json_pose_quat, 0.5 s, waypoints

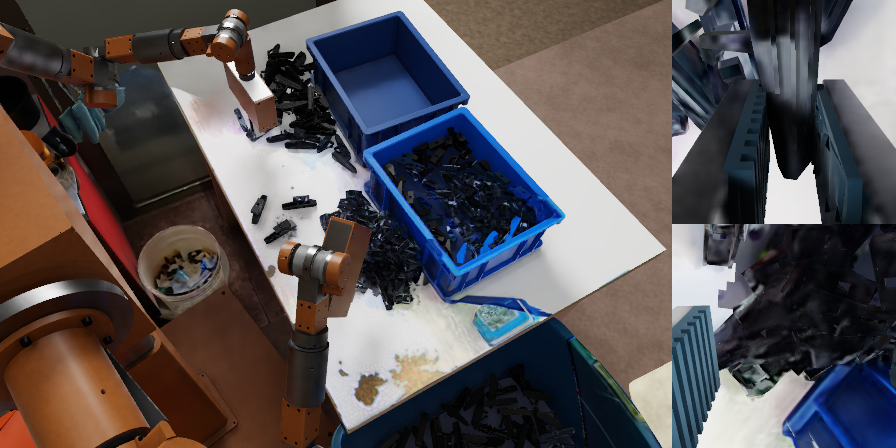R 424 -156 89, 51 2 -86, 75 47 46, 48. L 488 292 52, 0 0 -100, -14 -99 0, 12. Camera 113 -465 988, 32 40 -86, 78 -63 0
{"right": {"position": [0.424, -0.156, 0.089], "rotation": [0.223, 0.493, 0.828, 0.145], "gripper": 0.048}, "left": {"position": [0.488, 0.292, 0.052], "rotation": [0.001, 0.997, -0.072, 0.001], "gripper": 0.012}}

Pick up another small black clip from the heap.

{"right": {"position": [0.444, -0.194, 0.051], "rotation": [0.317, 0.317, 0.894, -0.024], "gripper": 0.047}, "left": {"gripper": 0.000}}
